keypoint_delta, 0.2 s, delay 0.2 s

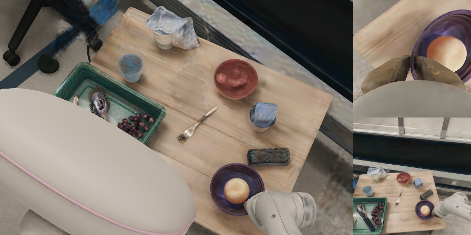R 209 1237 282, -13 97 23, -48 -26 84, 5. Camera 1310, 0 91 42, 100 0 0

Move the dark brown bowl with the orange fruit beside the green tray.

R493499510497498504501500495
